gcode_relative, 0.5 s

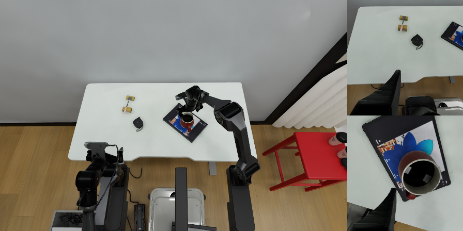R 365 -72 156, 1 2 -100, 41 -91 -2, 100. L 82 308 334, 73 -6 -68, -4 -100 4, 100. Camera -194 20 1196, 46 0 -89, 0 -100 0

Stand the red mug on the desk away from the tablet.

T1 G91 G1 X0.3 Y2.6 Z-5.3 A0.0 B0.6 C0.4 S99.8
